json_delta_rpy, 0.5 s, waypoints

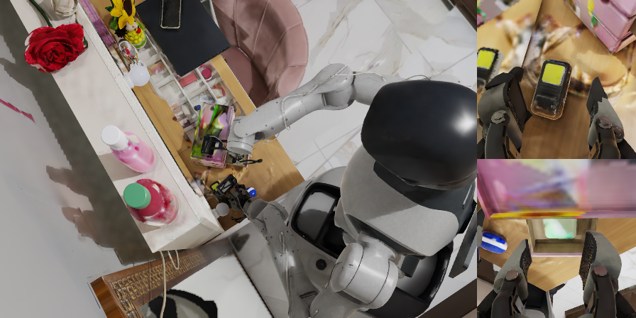R 449 44 99, 8 3 -100, 31 -95 0, 53. L 436 175 48, 82 -10 -57, -24 -95 -18, 60. Camera 285 322 1508, 10 -18 -98, -88 -48 0

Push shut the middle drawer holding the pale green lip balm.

{"right": {"position": {"x": -46.0, "y": -21.4, "z": -10.3}, "rotation": {"roll": 16.8, "pitch": -35.8, "yaw": -6.1}, "grip": 0.43}, "left": {"position": {"x": 0.2, "y": 0.1, "z": 0.3}, "rotation": {"roll": 0.1, "pitch": 0.0, "yaw": 0.1}}}
